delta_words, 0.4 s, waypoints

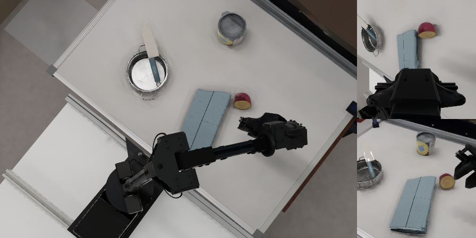R 150 1274 187, -50 83 23, 76 55 -34, 24. Camera 1387, 0 99 16, 100 0 0

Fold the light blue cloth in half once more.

R left 4 up 2 away 2 ccw 1 tipleft 1 open 1
